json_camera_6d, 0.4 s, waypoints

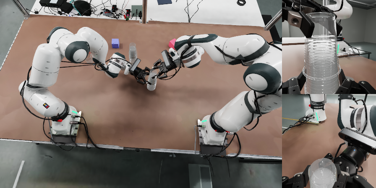R 77 -138 1062, -82 40 41, -24 -89 38, 54. L 87 -102 1140, 87 47 -14, -49 80 -34, 67. Camera 1124, 1 -39 -92
{"right": {"position": [0.077, -0.138, 1.062], "rotation": [-0.522, -0.210, -0.827, -0.244, -0.892, 0.381], "gripper": 0.054}, "left": {"position": [0.087, -0.102, 1.140], "rotation": [0.046, -0.369, -0.928, -0.489, 0.802, -0.343], "gripper": 0.067}}

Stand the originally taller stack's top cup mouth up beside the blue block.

{"right": {"position": [0.075, -0.138, 1.059], "rotation": [-0.515, -0.215, -0.830, -0.244, -0.891, 0.383], "gripper": 0.054}, "left": {"position": [0.084, -0.102, 1.142], "rotation": [0.052, -0.367, -0.929, -0.491, 0.801, -0.344], "gripper": 0.066}}
